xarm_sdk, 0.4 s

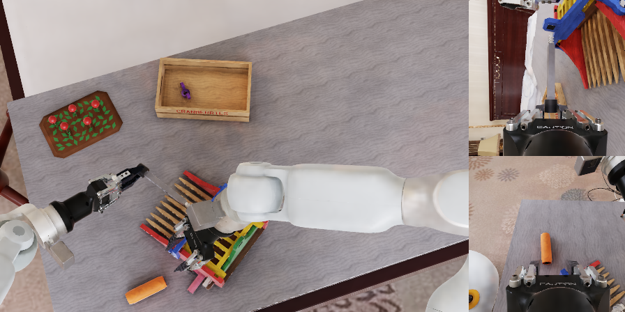R 402 80 208, -12 59 -80, 99 14 -4, 46. L 596 110 211, 38 -89 -25, -16 21 -97, 23. Camera 164 15 1458, 32 -8 -95, -25 -97 0
right.set_servo_cartesian([401.5, 80.0, 207.9, -177.1, -36.5, 96.4])
right.set_gripper_position(388)
left.set_servo_cartesian([596.1, 110.1, 210.6, -104.7, -3.7, -155.9])
left.set_gripper_position(192)

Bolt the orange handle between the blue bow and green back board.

right.set_servo_cartesian([386.8, 111.5, 177.0, -179.4, -32.1, 100.5])
right.set_gripper_position(397)
left.set_servo_cartesian([596.5, 110.8, 210.7, -104.6, -3.7, -155.7])
left.set_gripper_position(0)
